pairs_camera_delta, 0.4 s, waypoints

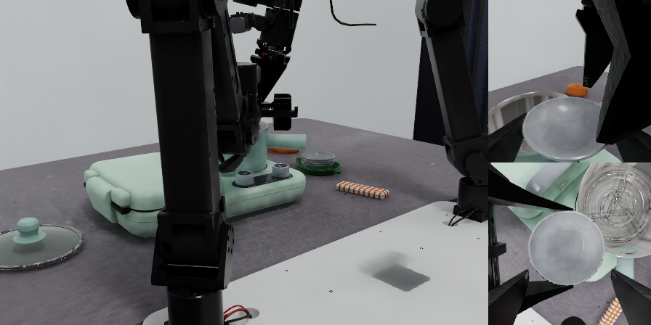R 37 -126 952, -22 93 30, 12 -28 95, 80. L 11 -99 954, 12 -25 96, 99 2 -12, 78. Camera 361, 0 -96 -27

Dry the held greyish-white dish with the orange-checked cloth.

R: position x=+60 y=+10 z=+24 rotation rx=+1.9 ry=+2.8 rz=+10.9 grip=-1 | L: position x=-1 y=+2 z=+0 rotation rx=-0.2 ry=-0.5 rz=+0.4 grip=-13
